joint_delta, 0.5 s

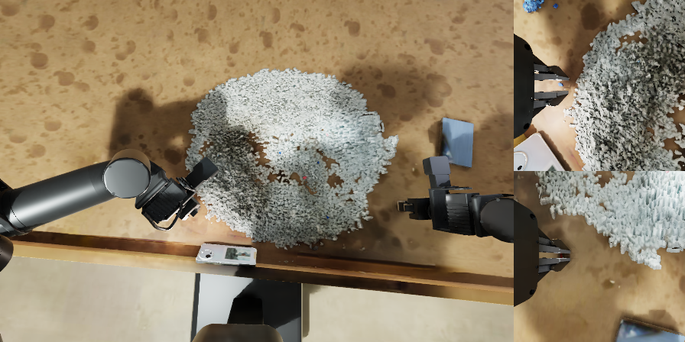R joints -69 -87 98 -102 -103 52 -18, 305 -466 21, 11 1 -99, 9 -100 0, 10. L joints -60 48 -88 -110 121 65 57, 293 164 19, 2 -1 -100, -67 -74 -1, 22. Camera 252 -27 762, 19 0 -98, 3 -100 1

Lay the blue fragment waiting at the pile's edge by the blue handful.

R500500500500500500500490 L510510501496475499481499
